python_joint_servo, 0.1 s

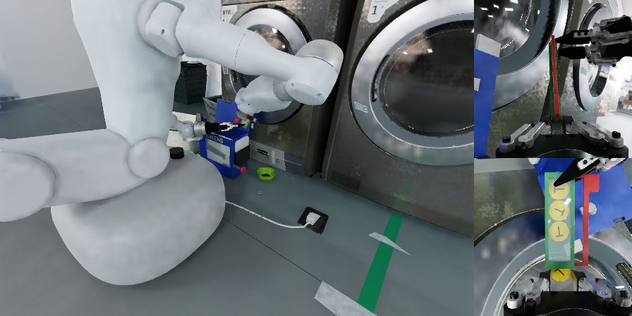R joints -13 22 -56 121 -95 -19 -22, 502 -101 418, 81 50 -30, -37 84 41, 27. L joints 39 -56 39 -77 -57 -36 22, 457 -66 310, 54 -83 13, -83 -49 26, 13. Camera -395 -740 728, 67 56 -49, 64 -77 0
right.servo_j([-0.234, 0.387, -0.972, 2.109, -1.653, -0.324, -0.379])
right.gripper.move(0.027)
left.servo_j([0.686, -0.970, 0.680, -1.335, -0.991, -0.630, 0.377])
left.gripper.move(0.013)

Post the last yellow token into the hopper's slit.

right.gripper.move(0.026)
left.gripper.move(0.000)
